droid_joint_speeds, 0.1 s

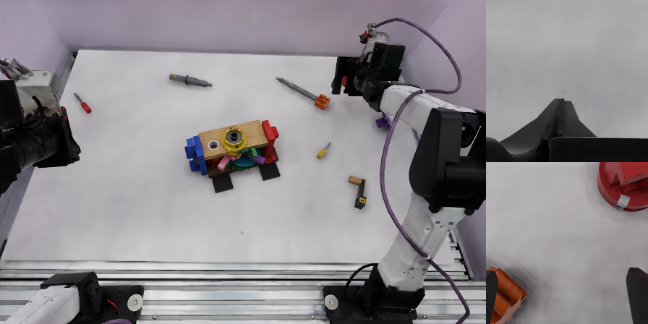R joints -3 122 87 3 -3 -2, 581 -330 91, 84 1 -54, 1 -100 0, 77. L joints 3 60 60 -46 -2 -1, 278 325 216, 70 7 -71, 9 -100 0, 0. Camera -2 3 704, 46 -3 -89, 0 -100 3

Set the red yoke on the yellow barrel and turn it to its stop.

[-0.10, 0.31, 0.20, 0.09, 0.06, 0.02, 0.11, 0.00, 0.00, 0.00, 0.00, 0.00, 0.00, 1.00]
